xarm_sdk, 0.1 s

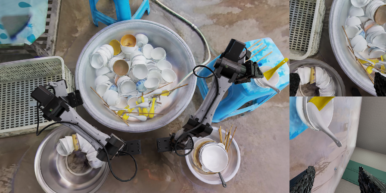R 231 -465 661, -20 -88 -43, -4 -43 90, 58. L 243 359 550, 44 10 -89, 23 -97 1, 94. Camera -21 24 1418, 27 -2 -96, -9 -100 0
right.set_servo_cartesian([231.5, -464.5, 661.3, 115.5, 2.8, -11.7])
right.set_gripper_position(523)
left.set_servo_cartesian([242.9, 358.9, 550.2, 179.7, -27.0, 13.4])
left.set_gripper_position(847)

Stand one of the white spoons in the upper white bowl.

right.set_servo_cartesian([226.1, -433.0, 655.8, 122.5, -18.4, -13.6])
right.set_gripper_position(608)
left.set_servo_cartesian([242.9, 358.7, 550.2, 179.7, -27.0, 13.4])
